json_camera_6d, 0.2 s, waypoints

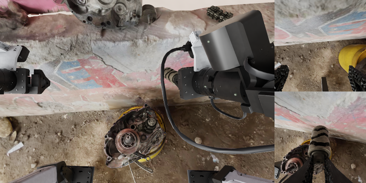R 116 -31 396, -29 -11 95, 95 -16 27, 18. L -329 -27 459, 4 0 100, 100 1 -4, 94. Camera 705, -2 -44 -90
{"right": {"position": [0.116, -0.031, 0.396], "rotation": [-0.125, -0.980, -0.152, 0.950, -0.163, 0.268], "gripper": 0.018}, "left": {"position": [-0.329, -0.027, 0.459], "rotation": [0.015, -1.000, 0.001, 0.999, 0.015, -0.040], "gripper": 0.094}}

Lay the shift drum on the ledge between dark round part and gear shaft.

{"right": {"position": [0.129, -0.081, 0.346], "rotation": [-0.082, -0.924, -0.374, 0.934, -0.202, 0.295], "gripper": 0.000}, "left": {"position": [-0.329, -0.027, 0.459], "rotation": [0.015, -1.000, 0.001, 0.999, 0.015, -0.040], "gripper": 0.094}}
